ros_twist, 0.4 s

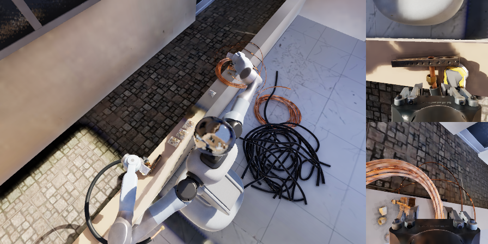R 357 -992 137, 33 -63 -70, 5 -73 68, 48. L 358 199 79, 11 -24 -96, -1 97 -25, 39. Camera -61 317 1385, 28 -37 -89, -80 -61 0

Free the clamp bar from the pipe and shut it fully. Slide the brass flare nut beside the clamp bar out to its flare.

right_twist: {linear: {x: 0.023, y: 0.016, z: 0.002}, angular: {x: 0.02, y: 0.00, z: 0.02}}
right_gripper: {position: 0.048}
left_twist: {linear: {x: 0.000, y: 0.000, z: 0.000}, angular: {x: 0.00, y: 0.00, z: 0.01}}
left_gripper: {position: 0.039}
